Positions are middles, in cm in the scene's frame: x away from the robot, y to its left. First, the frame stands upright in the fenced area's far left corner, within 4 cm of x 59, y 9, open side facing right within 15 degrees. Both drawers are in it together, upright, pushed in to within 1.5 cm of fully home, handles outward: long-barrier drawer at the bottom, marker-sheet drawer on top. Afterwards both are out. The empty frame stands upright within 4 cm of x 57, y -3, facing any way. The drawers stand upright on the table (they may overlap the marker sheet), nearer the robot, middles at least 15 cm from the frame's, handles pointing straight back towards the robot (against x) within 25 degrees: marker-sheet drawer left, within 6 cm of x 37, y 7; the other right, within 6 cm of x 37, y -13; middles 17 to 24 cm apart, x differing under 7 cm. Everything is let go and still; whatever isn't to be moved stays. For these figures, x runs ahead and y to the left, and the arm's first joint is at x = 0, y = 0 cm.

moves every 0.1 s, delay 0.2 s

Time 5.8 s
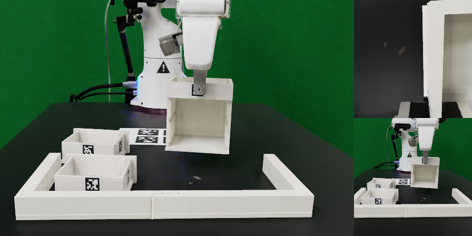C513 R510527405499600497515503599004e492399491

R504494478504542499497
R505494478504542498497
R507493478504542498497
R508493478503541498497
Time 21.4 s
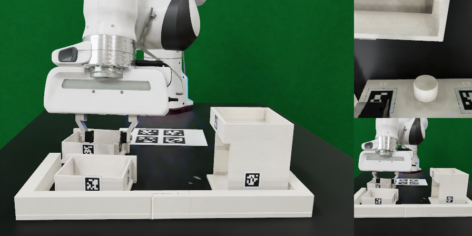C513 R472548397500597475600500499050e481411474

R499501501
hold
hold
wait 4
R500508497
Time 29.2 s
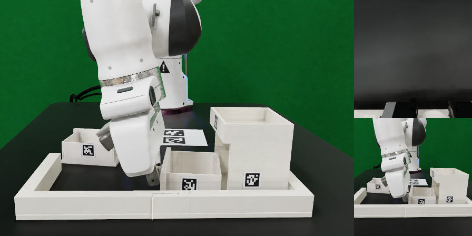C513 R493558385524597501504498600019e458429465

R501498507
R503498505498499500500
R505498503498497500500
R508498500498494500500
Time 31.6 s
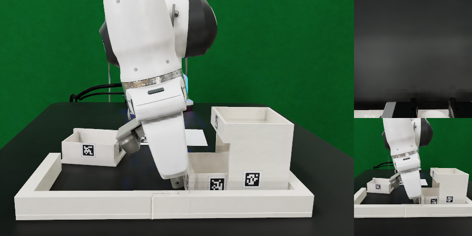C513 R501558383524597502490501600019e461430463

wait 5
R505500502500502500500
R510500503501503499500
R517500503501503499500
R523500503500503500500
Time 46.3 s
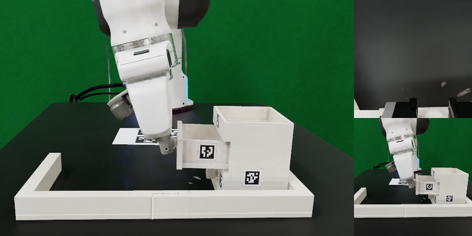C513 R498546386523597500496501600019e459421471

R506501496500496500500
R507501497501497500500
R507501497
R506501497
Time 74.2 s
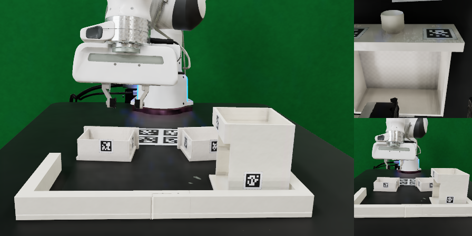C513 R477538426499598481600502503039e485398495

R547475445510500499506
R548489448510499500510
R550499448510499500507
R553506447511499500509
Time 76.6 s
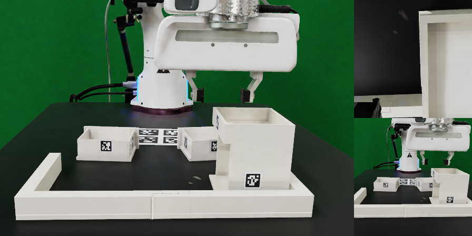C513 R517527385500600500600500505059e499407479

R497525496
R497528494
R498528491
R499522490
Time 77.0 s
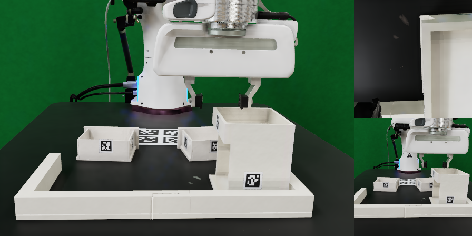C513 R517530386500600502600500505059e499408478

R500515490497498500500
R501509491497498500500
R501506492497498500500
R501505493497498500460
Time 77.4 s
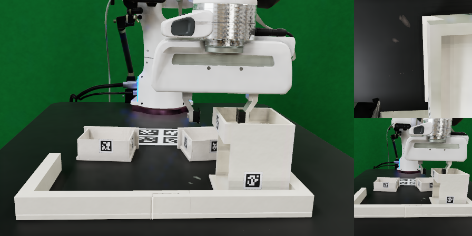C513 R516535385500600503600500504059e500410475

R500506494497498500460
R500506495498498500460
R500505496499499500475
R500503498499499500490
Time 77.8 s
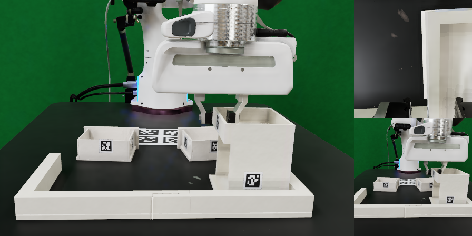C513 R516536384500600501600500505011e500411474

R499499499
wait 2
R494489500
R489480501
R469480502
R451480503
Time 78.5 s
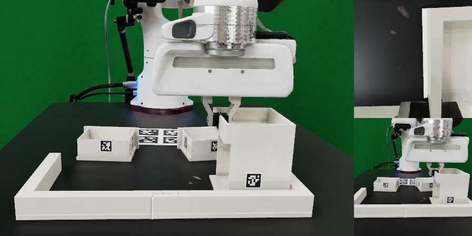C513 R516536384500600500600500506004e500411474

R436483505
R429487508
R435492511
R445496512
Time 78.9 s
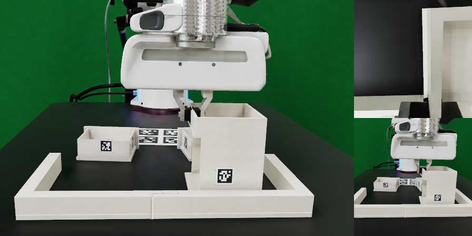C513 R500533381500600499600500506004e495410474

R467503512
R485509510
R498508508
R503505506
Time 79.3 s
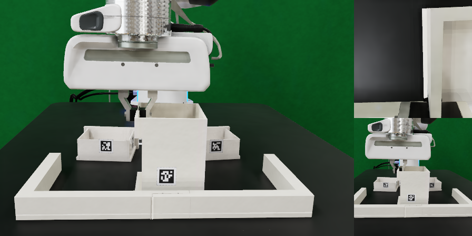C513 R486534382500600500600500506004e490410474

R503501505
R503501505
R503501505
R503501505
R503501505500501500540
R503501505500501500540
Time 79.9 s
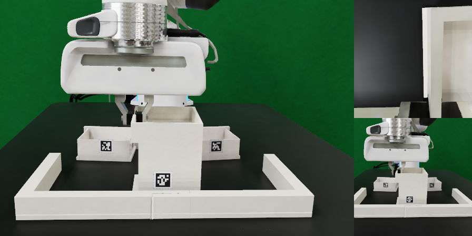C513 R485536382500600500600500507004e490411473

R501500505500500500540
R498498502500500500526
R496496500500501500512
R496495499
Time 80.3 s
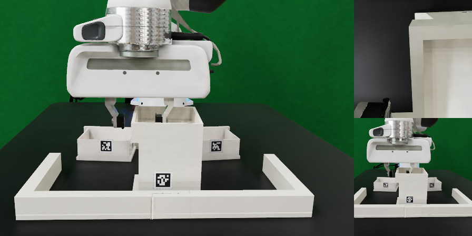C513 R487537384501600500600499506056e490411473

R498495499
R500496499
R501497500
R501487500501499500507
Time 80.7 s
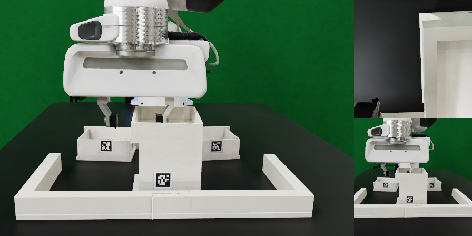C513 R486537383500600500600500505059e490411474

R501477501501499500507
R501462502501499500513
R500449503502500500510
R499450504502500501510
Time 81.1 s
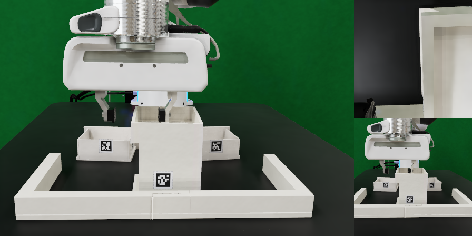C513 R486533383500600498600500506068e490409476

R499455505502500501505
R499472505
R498487505503500501500
R498498505503500502500
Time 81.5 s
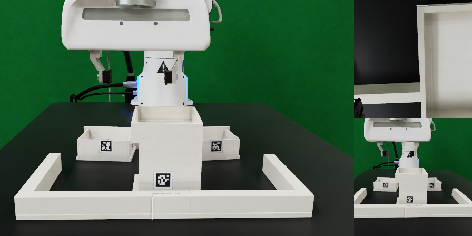C513 R487519382502600497600499506079e490404483

R497503504503500502500
R498504504503500502500
R498503503503500502500
R498503502502500502500
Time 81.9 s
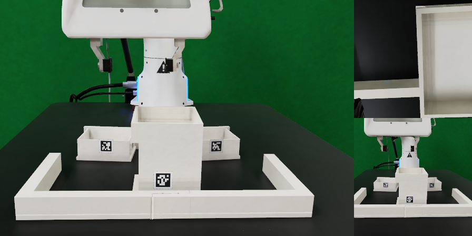C513 R487517383502600498600498506079e490403485

R498502501
R498501499
R499501499
hold
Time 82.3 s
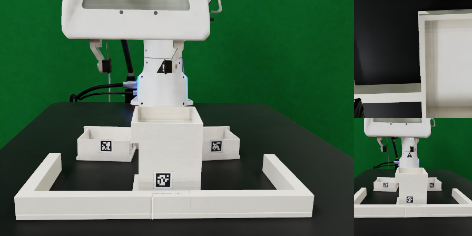C513 R486517384501600500600499506079e490403485

hold
hold
hold
hold
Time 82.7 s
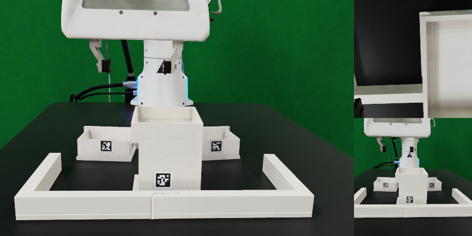C513 R486517384500600500600500506079e490403485

hold
hold
hold
hold
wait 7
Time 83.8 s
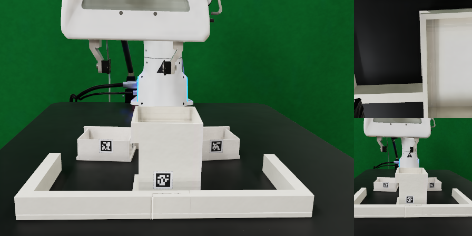C513 R486517383500600500600500506079e490403484

hold
hold
hold
hold
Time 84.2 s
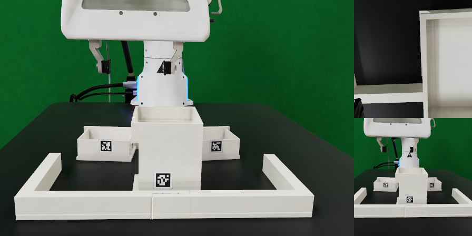C513 R486517383500600500600500506079e490403484

done
